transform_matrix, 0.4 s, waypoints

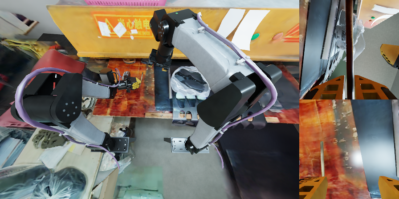R 406 -40 343, 30 13 -94, -19 -96 -19, 58. L 359 70 256, 26 -96 -13, 23 -7 97, 7. Camera 48 0 704, 40 0 -92, 1 -100 0
right matrix: 0.934 -0.189 0.302 0.406 -0.236 -0.963 0.128 -0.040 0.267 -0.190 -0.945 0.343; gripper: 0.058
left matrix: 0.938 0.232 0.257 0.359 0.279 -0.066 -0.958 0.070 -0.205 0.970 -0.127 0.256; gripper: 0.007

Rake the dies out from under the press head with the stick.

right matrix: 0.932 -0.235 0.276 0.424 -0.289 -0.941 0.177 0.007 0.217 -0.245 -0.945 0.316
left matrix: 0.963 0.192 0.187 0.363 0.196 -0.031 -0.980 0.046 -0.183 0.981 -0.067 0.272; gripper: 0.000
